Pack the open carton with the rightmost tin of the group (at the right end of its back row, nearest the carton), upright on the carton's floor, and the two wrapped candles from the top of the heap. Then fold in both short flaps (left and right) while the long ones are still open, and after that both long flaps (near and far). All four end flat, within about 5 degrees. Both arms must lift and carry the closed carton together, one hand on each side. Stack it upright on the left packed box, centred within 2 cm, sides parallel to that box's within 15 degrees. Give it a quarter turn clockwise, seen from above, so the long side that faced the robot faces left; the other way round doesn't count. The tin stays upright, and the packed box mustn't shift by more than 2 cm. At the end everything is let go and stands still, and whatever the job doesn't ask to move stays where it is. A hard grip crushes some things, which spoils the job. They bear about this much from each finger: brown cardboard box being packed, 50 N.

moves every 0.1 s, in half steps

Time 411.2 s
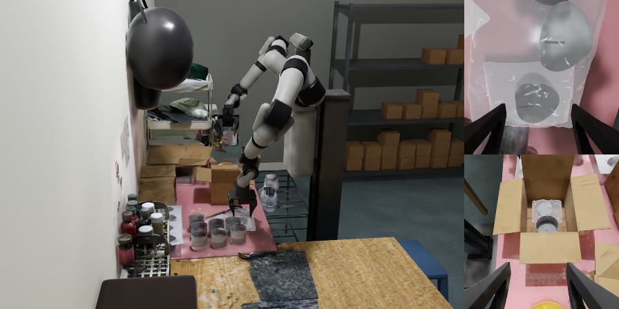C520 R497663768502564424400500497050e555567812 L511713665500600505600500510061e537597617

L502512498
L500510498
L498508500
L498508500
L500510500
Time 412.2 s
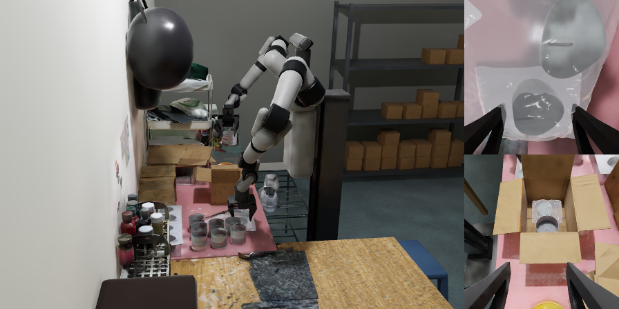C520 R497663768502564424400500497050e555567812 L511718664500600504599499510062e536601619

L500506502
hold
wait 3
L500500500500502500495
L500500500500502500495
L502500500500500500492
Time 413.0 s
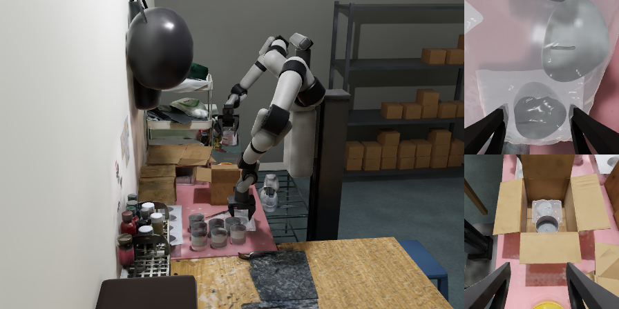C520 R497663768502564424400500497050e555567812 L510718664500600504600500510057e536601619

L502500500500500500492
L502500498500500500492
L500500500500500500492
L500500500500500500492
L502500500500500500492
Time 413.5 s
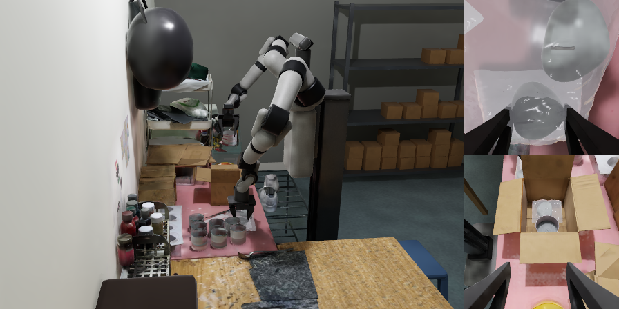C520 R497663768502564424400500497050e555567812 L510718664500600504600500510046e536601619

L500500500500500500495
L500500500500500500495
L500476500500500500506
L500452500
L498418500
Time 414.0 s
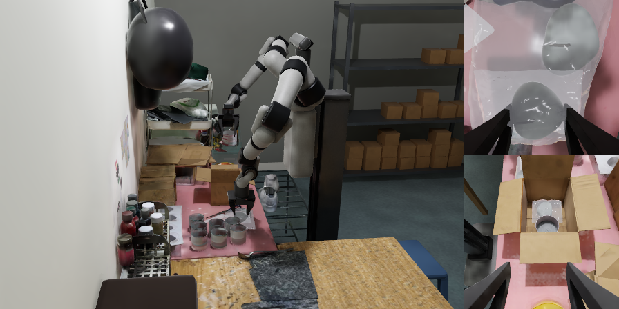C520 R497663768502564424400500497050e555567812 L510712667499600506600501509046e537597618

L501404490
L496398500
L489402509500500500500
L480418538506502499500
L470430555510502499500
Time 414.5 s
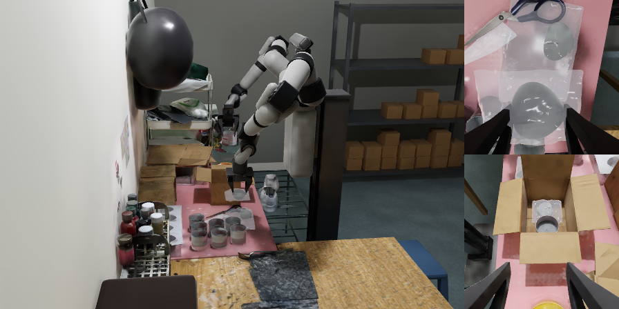C520 R497663768502564424400500497050e555567812 L507689671500600509600500508046e541582617

L463436569512504501500e485494507
L466436577512506501500e479498510
L468440577512504499500
L474444578510504497500
L481462548506504501500
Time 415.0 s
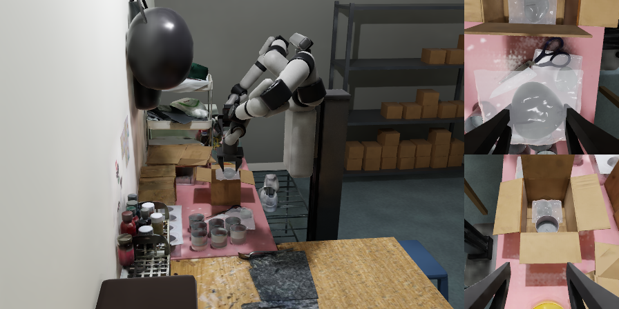C520 R497663768502564424400500497050e555567812 L499676687499598518600500506046e536581619

L498486518
L508502499
L506504497
L506502497
L504502496
L504502496
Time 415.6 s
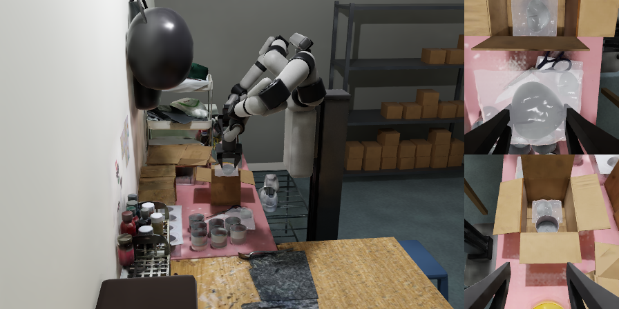C520 R497663768502564424400500497050e555567812 L498673691498598520600501504046e534581620

L502502496
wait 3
L499500512
L498498524
L496496536
L488492539
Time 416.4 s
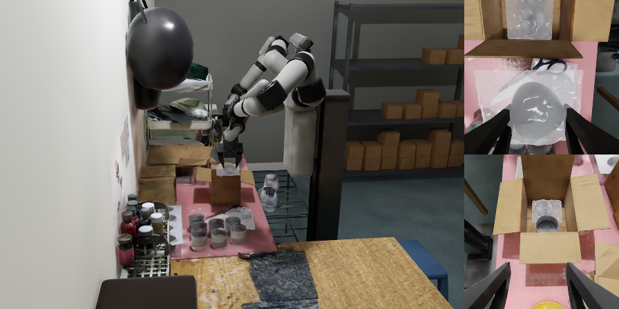C520 R497663768502564424400500497050e555567812 L499674693501598518600499505046e532582622

L488494535
L490496535
L490496537
L491496529
L493496529
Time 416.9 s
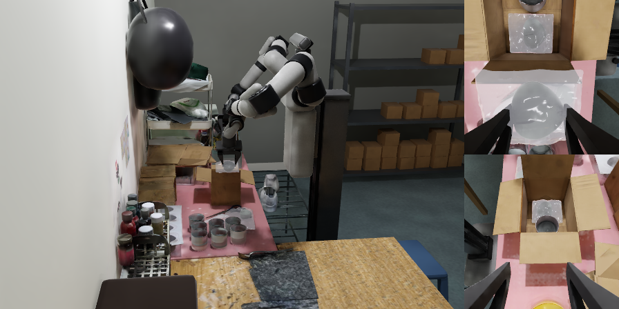C520 R497663768502564424400500497050e555567812 L498673700501598518600499504046e527586625

L491494531
L490494539
L490494537
L490496537504500502500
L490494537
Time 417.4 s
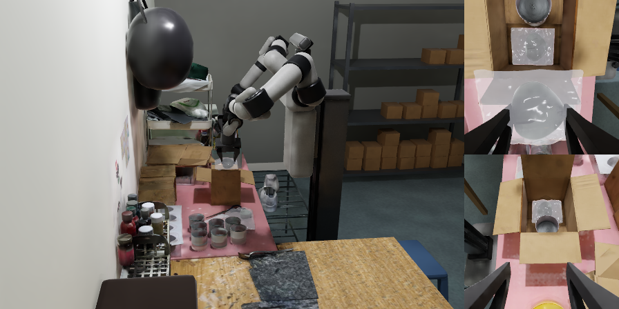C520 R497663768502564424400500497050e555567812 L497673707500598519600499505046e522590629

L492496537
L493496529
L493504527
L491510525498500502500
L493514529e476514534
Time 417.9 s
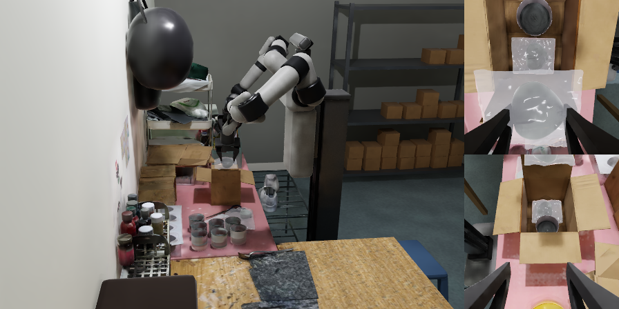C520 R497663768502564424400500497050e555567812 L496675713500598518600499505046e518595634

L493514533500500502500
L493514531498500502500
L497516532
L499516532498500502500
L496508522e487500525
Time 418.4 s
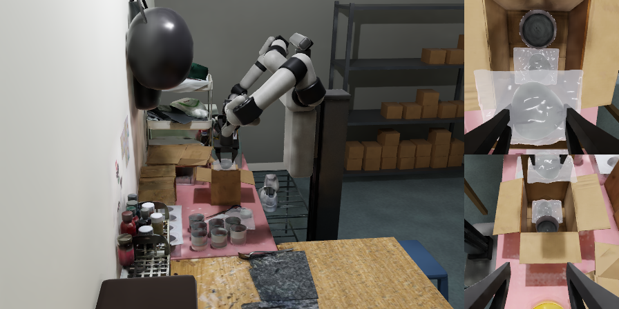C520 R497663768502564424400500497050e555567812 L496679718500599515600499506046e514600641

L500514516500502500500e490492521
L493520509498502502500
L493526509496500504500
L497526512
L501528510496502502500
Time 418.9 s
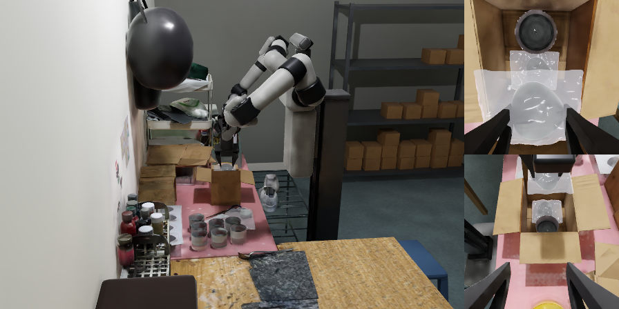C520 R497663768502564424400500497050e555567812 L495684720500599512600499506046e513601645

L497528508e492506523
L497528512496502502500e491504525
L497518512
L495516510
L498522504500500502500
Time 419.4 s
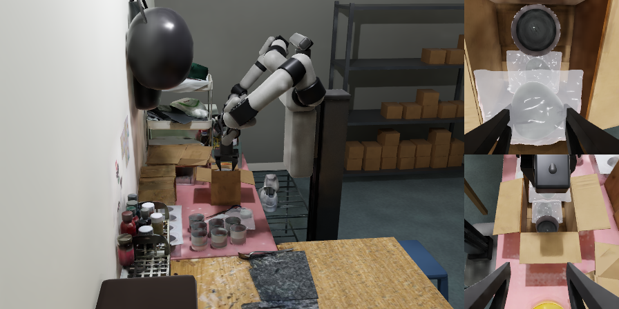C520 R497663768502564424400500497050e555567812 L495691719501600508600499505046e511603649

L498530500
L498528504498500502500
L498528504
L498528504500502502500
L498526502
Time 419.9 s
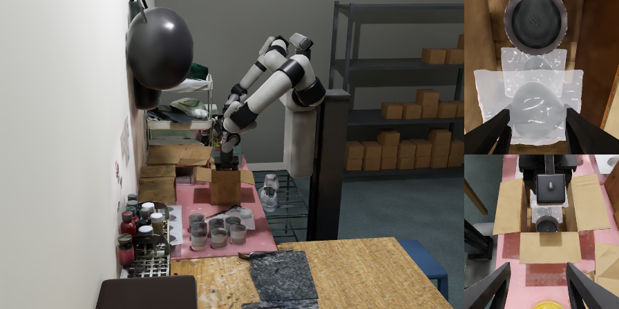C520 R497663768502564424400500497050e555567812 L495697718500600505600499506046e512606651

L498520504500502502500
L499518508
L499518510
L499520510
L499518508
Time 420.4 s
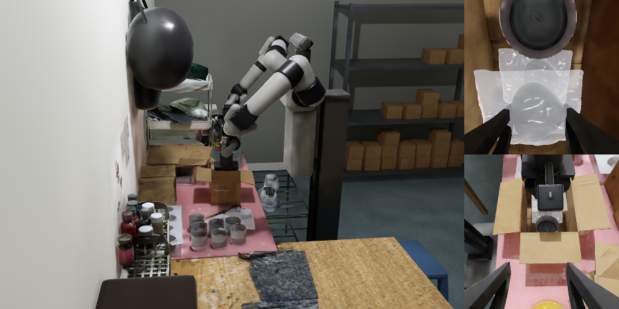C520 R497663768502564424400500497050e555567812 L495703717500600504600500505046e512609652

L501516508
L501514508
L499512508
L499510510
L499510510
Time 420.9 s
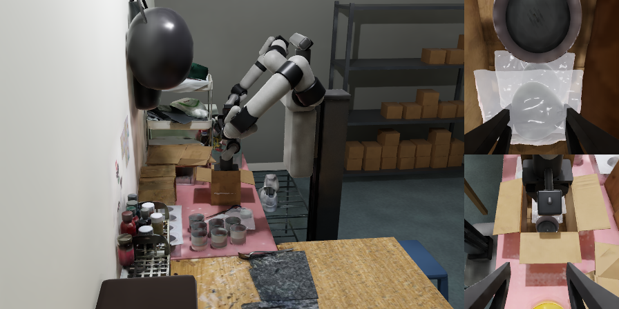C520 R497663768502564424400500497050e555567812 L495706717500600504600500505046e512611653

L501510510
L499508508
L499508508
L499508508
L501510510
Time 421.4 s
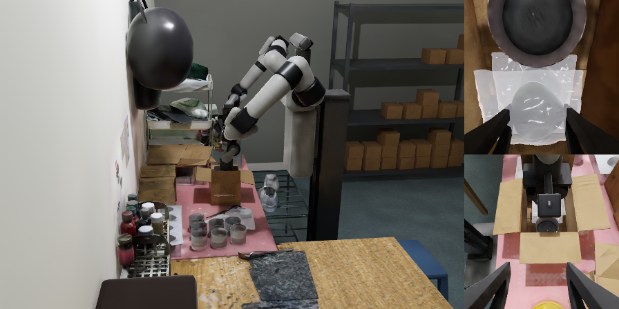C520 R497663768502564424400500497050e555567812 L495708717500600504600500505046e512612653

L499510510
L499508510
L499508508
L499508508
L499508508
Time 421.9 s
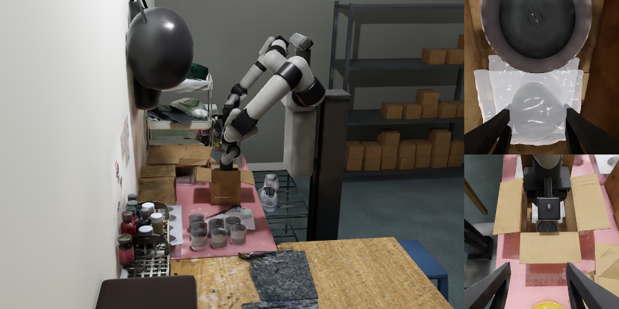C520 R497663768502564424400500497050e555567812 L495711717500600504600500505046e512613654

L501504510
L501500510
L499498510
L499498508
L499498508
L499500506
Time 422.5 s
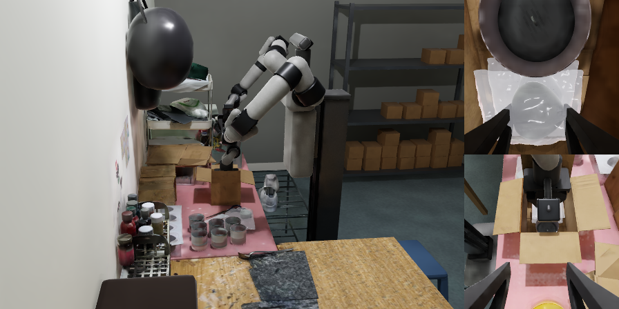C520 R497663768502564424400500497050e555567812 L495711718500600505600500505046e512613654

L500500504
hold
hold
hold
R500500500500500500480 L498500500498500500514
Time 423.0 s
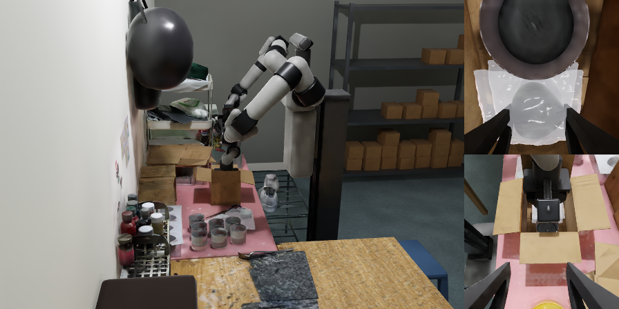C520 R497663768502564424400500497045e555567812 L495711718500600505600500505047e512613654

R500500500500500500480 L500500500498500500510
R500500500500500500490 L498500500500500500506
hold
hold
hold
R502512500498500500500 L500492498
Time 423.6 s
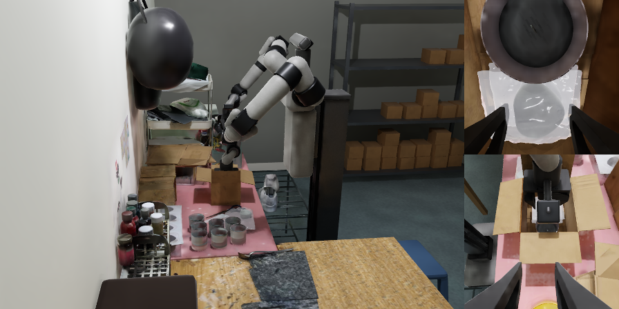C520 R497663767502564423400500497029e555568812 L495711719500600505600500505056e512613655

R502522498 L500484498
R502532498496500500500 L502478502
R502532498 L498478496
R502534500498500500500 L496478498
R502530498498498502500 L492476499
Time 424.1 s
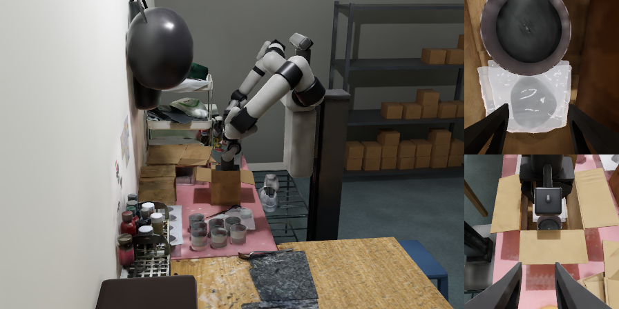C520 R498670767503562422400500497029e551573813 L496707719501600505600499503056e512611654

R502528498 L496478500
R500528498496500502500 L494474497
R500530500 L494470499
R500532500 L492466501
R500530498498498500500 L494468501
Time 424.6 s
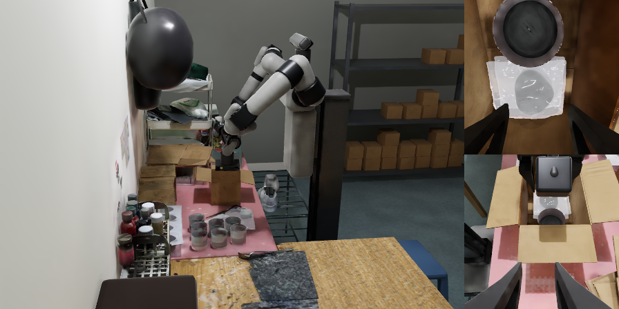C520 R499676767503561421400500497029e548578814 L496702720501600505600499503056e511608653

R498530498 L494468499
R502532498496498500500 L492468499
R502530498 L492468499
R500530498 L492470495502498502500
R500528498498500502500 L495470493506498503500
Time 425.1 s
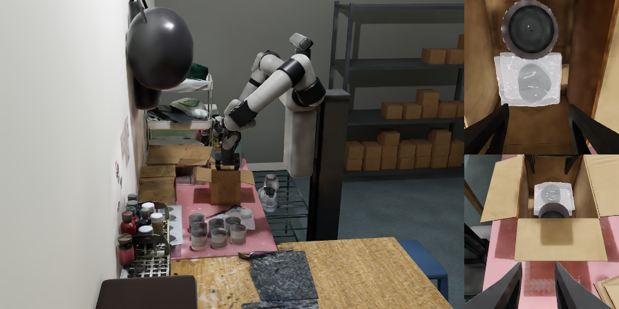C520 R499683766504559419400501496029e544584814 L496695720501600506600499503056e511605651

R500530498 L493470491506498503500
R502532498496500502500 L493470493506498501500
R502530498 L492468497508498501500
R502532498496500500500 L494468495510498501500
R500528498 L496472496508498501500
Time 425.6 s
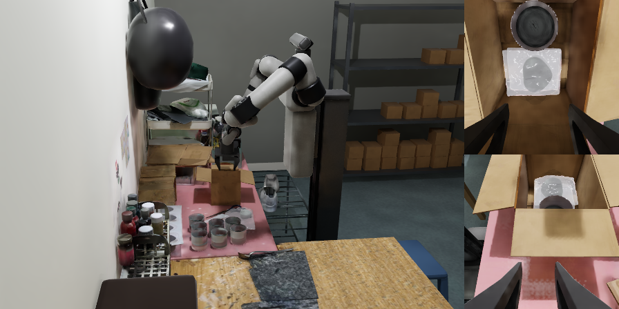C520 R499691766503556417400500496029e542592814 L496688718500599511600500504056e513600645

R501528494 L495474491508498501500
R503528490498498500500 L497476494512498501500
R501528490 L495476489514498501500
R501528488 L495478487512498499500
R501530488498500502500 L491476487512500501500
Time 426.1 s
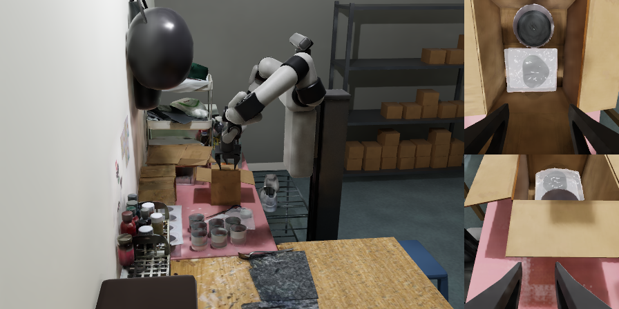C520 R500698763504555417400500495029e540599813 L496683716500598521600499504056e516595638

R499526492 L493478491512500503500
R501524488 L493480487512498503500
R500520482 L497482486514498501500
R498522478 L496482483514500501500
R500522480 L494482483514500501500
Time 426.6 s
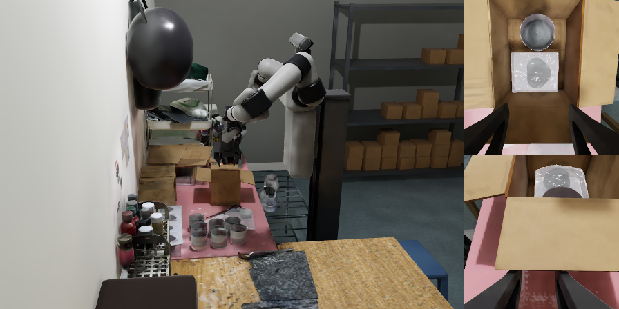C520 R500703759504554416400499494029e538604812 L495678713499595533600500505056e522590630

R500520484 L497484486512498501500
R499510492 L500490480516498500500
R498500496 L501490474524500500500
R498496498 L499496470520498500500
R496486500 L501500474512498501500
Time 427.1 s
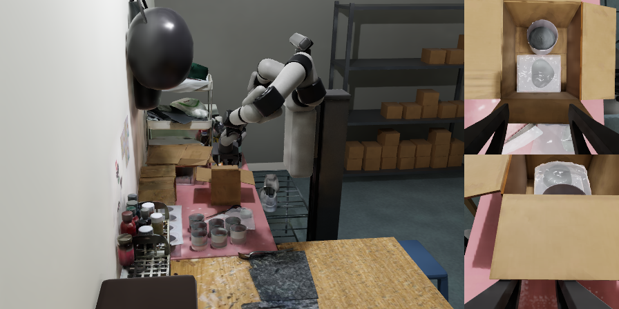C520 R500705757504555416400500495029e538605811 L494675708497589546600500506056e531587622

R498474500 L503502486510500501500
R500468502 L505500492512500499500
R495466508 L503502486510498499500
R495466508 L502504484510500499500
R497468506 L502504484510500499500
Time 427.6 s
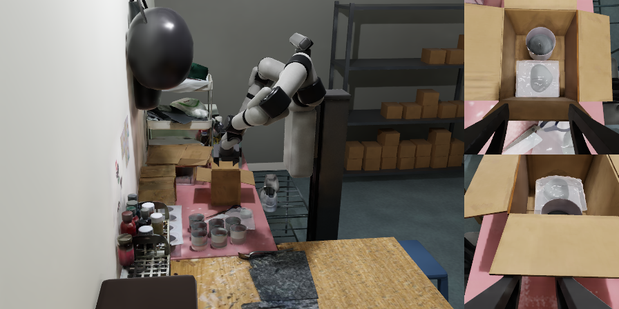C520 R501699757504554416400499495029e539600813 L495675707497584555600500504056e535587618

R497480506 L499504488506498499500
R498480500 L501506488508498499500
R499476492 L503506490512500501500
R497468490 L500512480512498501500
R495468491 L502512480512498499500
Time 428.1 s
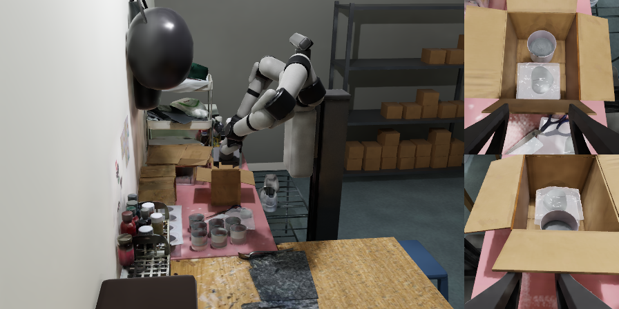C520 R500692756504554416400499494030e541595813 L495676704496578563600501505056e539588616

R497470492 L502510482512500499500
R496482498 L499506488508500499500
R495486491 L499516492
R497486486504500500500 L498524498506498501500
R496480477 L498530498508498501500
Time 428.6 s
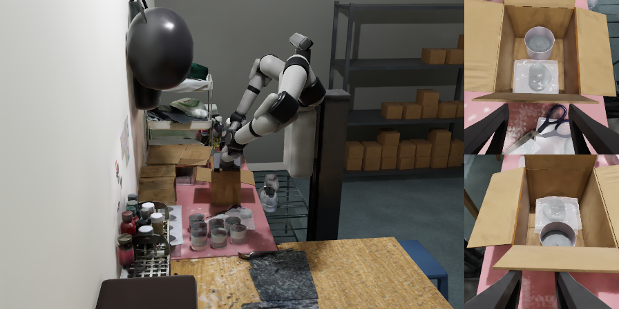C520 R500688752505555416400500494030e542591813 L496681701497574568600499505056e541590614

R494480479504500500500 L498530500508500501500
R493484485 L496524502506500503500
R494486481508500503500 L494510516
R494492477510502503500 L491498527
R495490473510500503500 L490494535
